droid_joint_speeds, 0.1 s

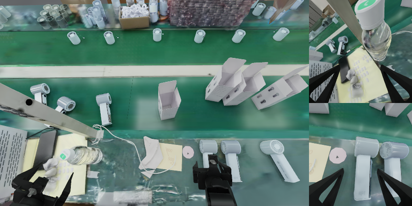R joints 2 32 17 -108 -16 -22 63, 383 -315 48, 59 -16 -79, 0 -98 20, 83. L joints -6 -21 -5 126 2 -13 -66, 367 229 151, 78 -1 -62, -33 -85 -41, 99. Camera 403 -108 643, 39 1 -92, 0 -100 -2

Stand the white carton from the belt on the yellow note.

[-0.13, -0.11, 0.04, -0.14, -0.08, 0.06, -0.26, 0.00, 0.00, 0.00, 0.00, 0.00, 0.00, 0.00, 0.00, 0.01]
